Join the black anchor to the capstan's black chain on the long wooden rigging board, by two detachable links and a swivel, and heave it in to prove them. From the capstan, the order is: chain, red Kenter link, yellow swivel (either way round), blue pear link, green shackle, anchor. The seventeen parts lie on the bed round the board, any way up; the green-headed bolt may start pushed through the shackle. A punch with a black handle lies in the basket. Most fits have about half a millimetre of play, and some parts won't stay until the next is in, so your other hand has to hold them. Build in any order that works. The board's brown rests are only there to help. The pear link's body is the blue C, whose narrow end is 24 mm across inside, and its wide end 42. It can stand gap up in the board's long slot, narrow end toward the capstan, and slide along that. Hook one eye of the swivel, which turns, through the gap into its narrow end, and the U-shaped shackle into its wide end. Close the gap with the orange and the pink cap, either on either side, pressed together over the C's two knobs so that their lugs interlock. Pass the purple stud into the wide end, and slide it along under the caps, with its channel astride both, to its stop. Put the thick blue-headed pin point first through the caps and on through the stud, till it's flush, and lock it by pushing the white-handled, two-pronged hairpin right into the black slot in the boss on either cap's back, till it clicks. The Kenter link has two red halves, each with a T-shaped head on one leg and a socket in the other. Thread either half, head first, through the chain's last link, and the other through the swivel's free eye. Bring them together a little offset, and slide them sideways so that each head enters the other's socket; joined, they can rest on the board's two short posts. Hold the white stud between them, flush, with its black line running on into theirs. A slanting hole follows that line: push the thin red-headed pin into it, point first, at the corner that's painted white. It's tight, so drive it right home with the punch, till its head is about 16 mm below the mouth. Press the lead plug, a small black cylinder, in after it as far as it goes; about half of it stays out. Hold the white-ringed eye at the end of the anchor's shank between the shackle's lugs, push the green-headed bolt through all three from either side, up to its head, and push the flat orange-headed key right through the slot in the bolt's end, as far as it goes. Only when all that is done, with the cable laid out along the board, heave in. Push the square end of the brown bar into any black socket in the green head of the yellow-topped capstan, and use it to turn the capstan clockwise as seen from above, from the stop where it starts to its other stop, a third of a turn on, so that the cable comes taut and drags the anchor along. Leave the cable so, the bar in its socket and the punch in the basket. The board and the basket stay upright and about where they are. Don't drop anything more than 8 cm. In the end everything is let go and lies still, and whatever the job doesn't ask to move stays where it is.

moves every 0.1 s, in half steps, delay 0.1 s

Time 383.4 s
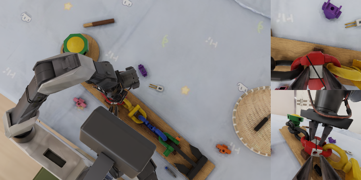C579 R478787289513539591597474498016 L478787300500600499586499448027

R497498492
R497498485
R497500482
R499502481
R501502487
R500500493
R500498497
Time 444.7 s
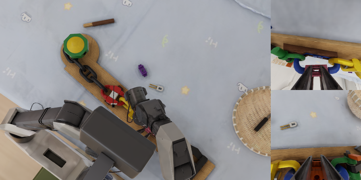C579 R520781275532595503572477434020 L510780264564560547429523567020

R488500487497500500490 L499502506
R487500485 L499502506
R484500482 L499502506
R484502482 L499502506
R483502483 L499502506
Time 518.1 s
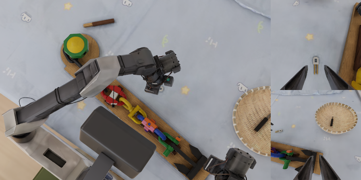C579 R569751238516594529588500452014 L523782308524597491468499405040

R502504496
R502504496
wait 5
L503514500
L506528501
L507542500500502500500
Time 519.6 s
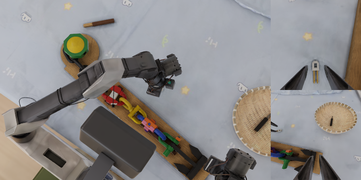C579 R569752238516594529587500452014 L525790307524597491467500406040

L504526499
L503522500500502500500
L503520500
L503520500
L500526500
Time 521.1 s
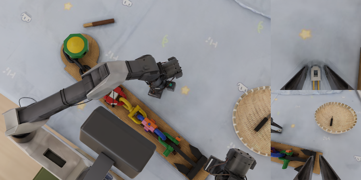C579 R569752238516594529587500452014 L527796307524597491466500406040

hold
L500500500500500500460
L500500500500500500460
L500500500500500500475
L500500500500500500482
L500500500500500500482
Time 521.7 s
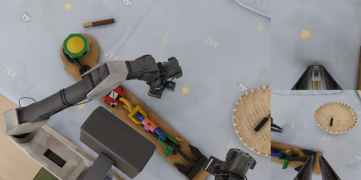C579 R569752238516594529587500452014 L527796306524597491466500406019

L500500500500500500482
L496488498
L489476495
L486460495
L488446497
L489448498
L488456497
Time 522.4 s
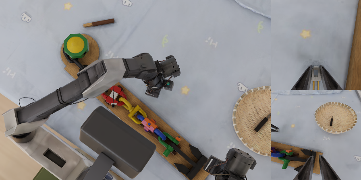C579 R569752238516594529587500452014 L523790307524597491466499406019

L492474496
L498486497
L500494497
L500496497
L500496497
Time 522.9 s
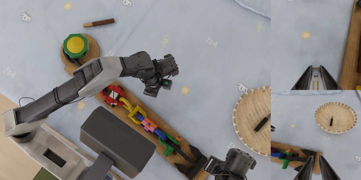C579 R569752238516594529587500452014 L522787306524597491466499406019

L500496497
L502496499
hold
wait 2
R488504504501490502500 L496488491500508500490
R477510509502480503500 L490476483500518500490
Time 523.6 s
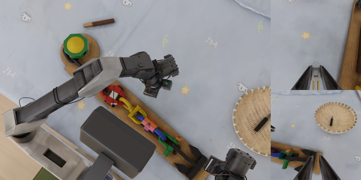C579 R568752238515594530589499455014 L522785305524597490463500407019

R463516514506468508500 L480464470502528499490
R455518520507462510500 L476464463503534498490
R447522522510454510505 L472462451503544498490
R437528526513446511505 L470460445503550498490
R432534525515440511506 L463462436502558496490
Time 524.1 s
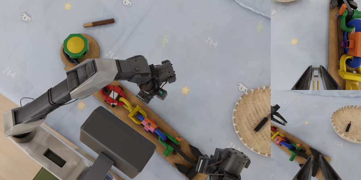C579 R556757244494591542600508496019 L515778294520597485430503429019

R427536529518436511500 L461462429502564493490
R426538527521438509505 L460466428502564493490
R424538528524438510500 L463470428502564493490
R426536524524442510505 L464480427502566493490
R432536522523446508500 L464484427501566492490
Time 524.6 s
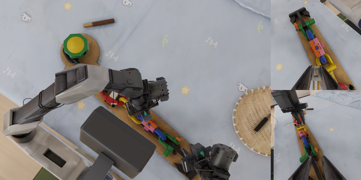C579 R540763251466580550588508547026 L506772278515597479404509475019

R441532518520454507500 L466490426501564492490
R449530515518464507500 L467494428501564492490
R459524512514472505500 L467502428500566493490
R466520508511476505500 L467508428500566493490
R479512505505488504500 L472516434500558493490
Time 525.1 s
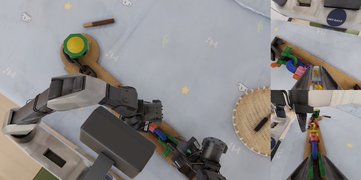C579 R530769256448569550569499573027 L498771261508596473408517534019

R489508498 L475520439498554494490
R493502498 L484530455499544496490
R494500499 L492542466499536496490
R496500501 L505542494500520500490
R496498501 L513536515
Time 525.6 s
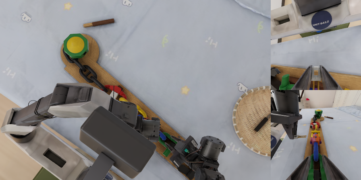C579 R529770256447569549568500574027 L496777251503596471427522565019

L513522515
L506510508
hold
hold
hold
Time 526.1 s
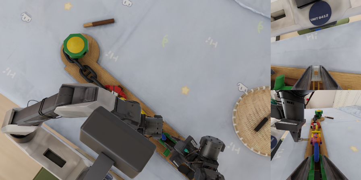C579 R528769256446569549567500574027 L498780254503596471426522564019

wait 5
R494512505
R487526512
R484536509496498501500
R484536502494498502500
R488530504
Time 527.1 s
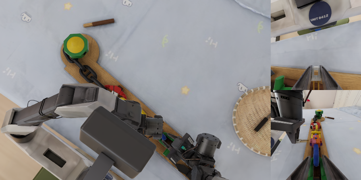C579 R526773259445568549567501574027 L498780254502596471426522564019

R493522500
R493518498
R493516500
R491516501
R491516501
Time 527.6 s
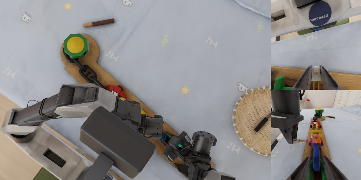C579 R523777260445568549567501574027 L498780254502596471426522564019

R491518501
R496514498
R499510496
R499504496
R500504497
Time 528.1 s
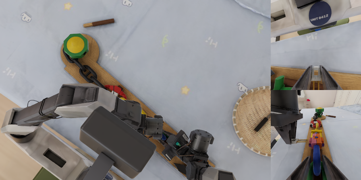C579 R522778260445568548567502574027 L498780254502596471426522564019

R502504496
R502504496
R502504496
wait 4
R504500502
R505500504
R502500503
hold
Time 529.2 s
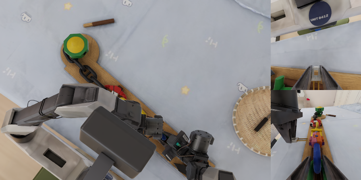C579 R523779260445569548567502574027 L498780254502596471426522564019

R500498503
hold
hold
R501498504
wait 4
R500500500500500500473
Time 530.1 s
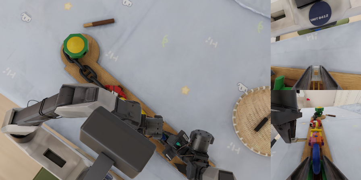C579 R523779261445568548567502574027 L498780254502596471426522564019

R500500500500500500473
R500500500500500500485
R500500500500500500485
R500500500500500500485
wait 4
L504496505495496504490
L509492509490494507490
L509496509494496505490
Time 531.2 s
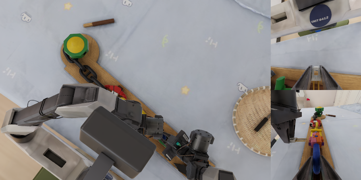C579 R523779261445568548567502574016 L498779253501594467426522563019

L505502506
hold
hold
hold
L502500503
L504500505503500500490
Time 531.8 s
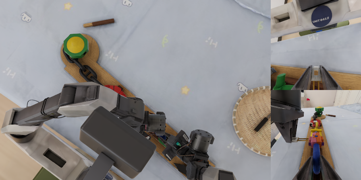C579 R523779261445568548567502574016 L499779254500594466425522562019

L506502508
L506502508
L504502509
L504502509503500500490
L505502506
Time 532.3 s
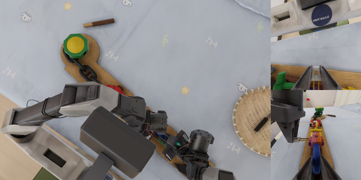C579 R523779261445568548567502574016 L500779256500595467425521562019

L502502503
hold
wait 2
L505500506
L507500510
L511502512
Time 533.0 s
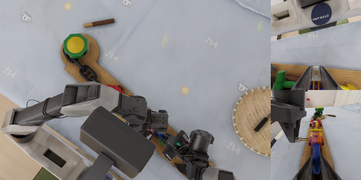C579 R523779261445568548567502574016 L501779257500595468425521562019

L511502512
L511502512
L510502510
L508500511
L509500513
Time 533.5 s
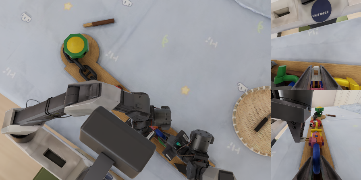C579 R523779261445568548567502574016 L503779259500595468425521563019

L508502507
L504502502
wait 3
R498500497 L505500506502498499490
R495502494498498501490 L510500510
R493502490 L512500513503498498490
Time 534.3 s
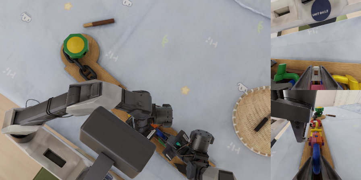C579 R523779261445568548567502574016 L504779260499595468425520562019

R494502492497498502490 L515500517
R492504489 L511498512502498496490
R489504485495496504490 L515496514502496493490
R487504482494496505490 L516496515502494493490
R483506480494494505490 L520498517504494492490
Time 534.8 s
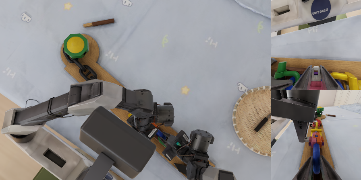C579 R523779261445568548567502574016 L505779261499595468425520562019

R481506477492494506490 L521496519506494491490
R478506474492494506490 L524496522506494491490
R480506475492494506490 L524496522506494491490
R480506475492494506490 L523496521506494491490
R485504479494494505490 L517498517504496492490
R488504484495496504490 L514500512504496495490
R492502489 L510502510502496496490
R492502489497498502490 L509502509
R494502492 L506502505502498496490
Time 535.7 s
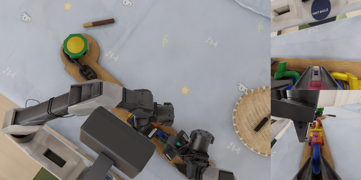C579 R523779260445568548567502574016 L505779261500595468425520563019

R498500497500500500490 L502500503502500499490
R499500498 L501500502
hold
hold
L504500502
L504500502
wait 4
R499500498500500500514 L500502500500500500514
R499500498500500500512 L499504498501500502510
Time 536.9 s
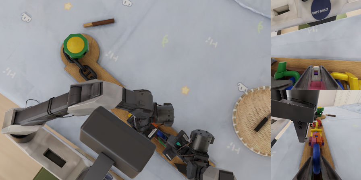C579 R523779260445569548567502574022 L506780262501595470425520563025

R499500498500500500509 L499504498501500502507
L491502494
R505490496 L489500491
R512484489 L486498488
R522472486 L488486494
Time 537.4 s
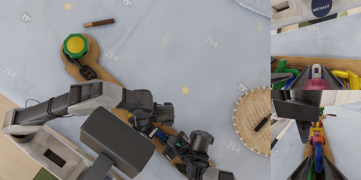C579 R523778259444569546566503575027 L506780262501596471424520562029

R528468484 L490474503
R526470491 L495468506
R519476499 L496468505
R514482502 L494474502
R513486501 L493478500
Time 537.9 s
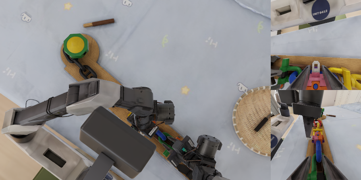C579 R527773255444569546566504575027 L505774264500596471424519562029

R511490505 L493486498
R509494506 L493486498
R506496505 L493484498
R506496505 L493480498496500501500
R505496504 L493482498
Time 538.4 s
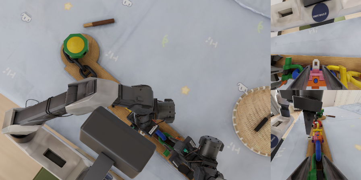C579 R528773255444569546566503575027 L506772265501596471424520562029

R505496506 L492488496
R504496505 L492494496
R502498503 L491496494
L491498494
L491498494
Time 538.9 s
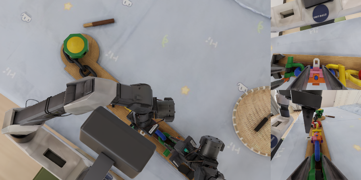C579 R528772255445569547567503574027 L506771265502595470424521562029

L491498494
L495498496
L496498498
hold
hold
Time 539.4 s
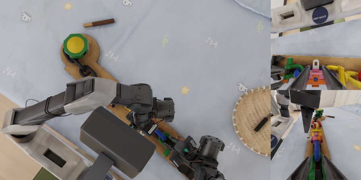C579 R528772255445569547567503574027 L505770264501595469424520562029

hold
R509496496494508499500 L495502514500492503500
R520492490489516498500 L490504527500482503500
R533482488484526495500 L484506549498470504500
R541476485481532494500 L479504563498462504500
R550466483478540494500 L474506583496450505500
R559464479475550493500 L470506594496444505500
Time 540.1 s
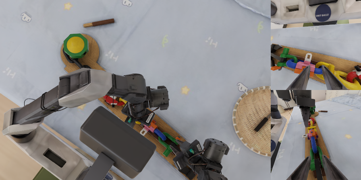C579 R536769251458578546583513554027 L501772275505594467409518538029

R567458476476556490500 L463508612495436506500
R570454474477560489500 L460508618494432505500
R570452474480562490500 L459510627494428505505
R572454473482564489500 L459510624494428505505
R567458473485560486500 L458510625495428504500
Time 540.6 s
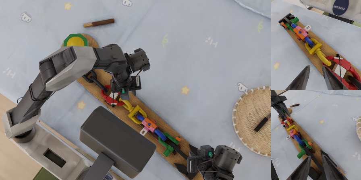C579 R554760244489591540599513498027 L493774303520593468403514478032

R562460477488556487500 L458512625495430504500
R552466479491548491500 L457512628492430503500
R544472483494540492500 L458514629491428501500
R535480484496532491500 L459516634494428499505
R527484490497524492500 L457520631494430499505
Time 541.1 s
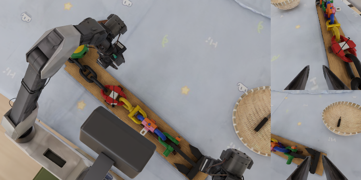C579 R566753239512594532591502458027 L483777334536591480436508423035

R515490494498514497500 L455520632492430499500
R506496498 L456520633493430498500
L457522628495436496500
L459520617494442495500
L465518598494450495500
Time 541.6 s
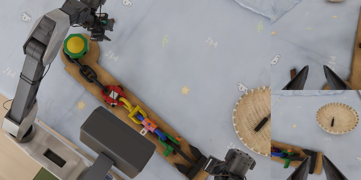C579 R568751238515594531588501453027 L474779365546589498491502400037

L470518584496458495500
L477516564498470497500
L482514550498478497500
L490510527499488498500
L495508511
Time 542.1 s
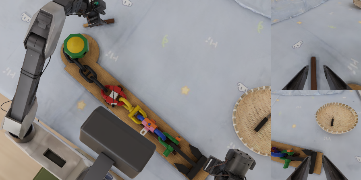C579 R568751238516594530588501452027 L469781379548587508517500401037

L498504501
L498504501
L498504501
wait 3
L506514501
L512526503
L515538504
L517544503
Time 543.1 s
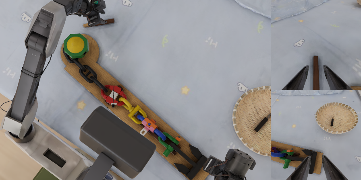C579 R568751238516594530588501452027 L470785381548587509518500402037

L518544504
L518544504499500498500
L518538504
L516534501
L511520502
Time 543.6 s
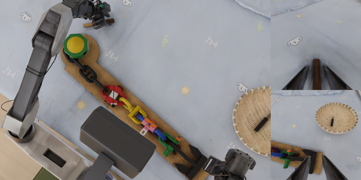C579 R568751238516594530588501452027 L474795382549587508518499402037

L504508499
L501500502503500500463
L503498500503500500463
L500500497500500500478
L500498497498500501484
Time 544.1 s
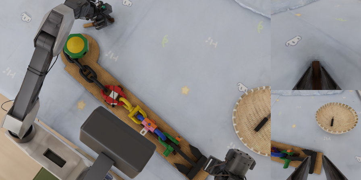C579 R568751238516594530588501452027 L474796382549587509518500402017

L500498497500500500484
L500500497500500500484
L500486500
L498474501
L498460504
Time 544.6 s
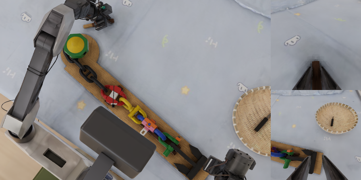C579 R568751238516594530588501452027 L474795381548587508518499402017

L500448507
L503452508
L503458508
L502476506
L501488504
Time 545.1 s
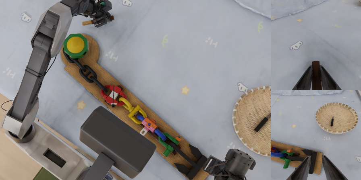C579 R568751238516594530588501452027 L475786381549587508518499402017

L500496503
L500496503
L500496503
L500496503
L500496503
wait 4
L489488498497492502490
L479476498494482505490
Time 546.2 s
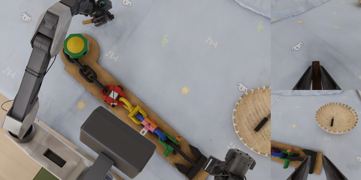C579 R568751238516594530588501452027 L474784381548587509521498402017

L467462502493472508490
L458460503494466509490
L448460506493458510490
L442460505491450511490
L432462505491442511490
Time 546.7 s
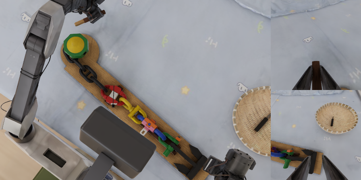C579 R568751238516594530588501452027 L463776383536592517552495415017

L426464504493438510490
L421468503494436512490
L421472501495434511490
L423476499499434508490
L422480498501434509490
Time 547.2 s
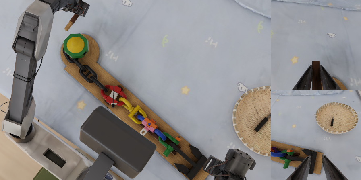C579 R568751238516594530588501452027 L444769384514595527592498460017

L423486497505434506490
L424488494506436505490
L421494491508436507490
L421496491510434507490
L425504488514436505490
